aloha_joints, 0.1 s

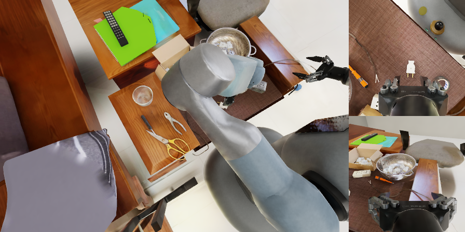R joints -110 78 72 137 17 -33 -40, 302 -326 185, 79 22 -57, 27 -96 0, 104. L joints -50 -81 104 -106 -35 28 39, 349 11 82, 2 1 -100, -65 76 0, 49. Camera 214 375 959, 21 -12 -97, -51 -86 0
[-0.870, -1.407, 1.822, -1.847, -0.613, 0.481, 0.683, 0.47, -1.915, 1.369, 1.258, 2.384, 0.295, -0.575, -0.696, 1.00]

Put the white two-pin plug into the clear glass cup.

[-0.825, -1.438, 1.845, -1.822, -0.588, 0.480, 0.658, 0.47, -1.915, 1.369, 1.258, 2.384, 0.295, -0.575, -0.696, 1.00]
